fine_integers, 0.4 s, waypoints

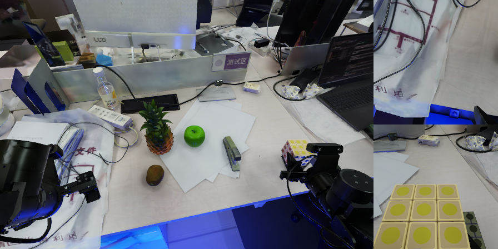R 301 -358 114, 93 -19 -32, -20 -98 -1, 56. L 275 260 169, 40 5 -92, 18 -98 2, 84. Camera 75 25 603, 64 -12 -76, -19 -98 0
30078,-35839,11404,24574,-2520,17555,5608,27491,26005,16937,-30476,-2907,-6396,8408

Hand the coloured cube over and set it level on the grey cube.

29988,-40054,9834,24588,-2356,17716,4488,27712,26530,17005,-30120,-2884,-6557,8516
